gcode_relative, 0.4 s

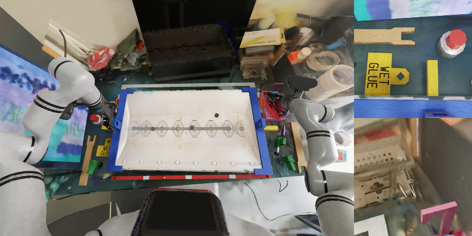R 529 -464 46, 62 -17 -77, -29 -96 -2, 44. L 357 320 158, 0 15 -99, 100 0 0, 55. Camera 146 -4 750, 35 6 -94, 2 -100 -6

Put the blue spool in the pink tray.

T1 G91 G1 X-0.2 Y-0.4 Z-0.2 A0.0 B-0.3 C0.1 S59.2
T2 G91 G1 X0.0 Y0.0 Z0.0 A0.0 B0.0 C0.0 S55.7
